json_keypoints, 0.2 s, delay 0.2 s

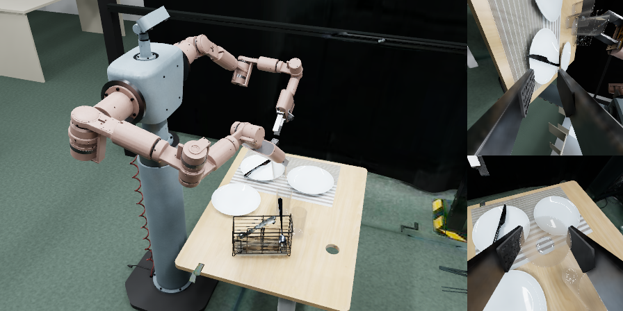R 491 100 171, 33 62 -71, 91 -40 7, 60. L 402 403 118, -6 -83 -55, -5 -55 83, 30. Camera 784 -1241 1123, -28 78 -56, 94 34 0
{"right": {"points": [452.1, 25.2, 256.3, 454.7, 115.9, 168.0, 528.1, 83.7, 173.8]}, "left": {"points": [409.6, 503.1, 183.8, 401.2, 389.6, 138.6, 403.8, 416.8, 97.0]}}

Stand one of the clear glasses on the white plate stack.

{"right": {"points": [311.0, -23.8, 228.5, 295.1, 54.0, 136.5, 334.3, 52.5, 136.8]}, "left": {"points": [409.6, 503.1, 184.0, 401.3, 389.3, 139.1, 403.9, 417.0, 96.9]}}
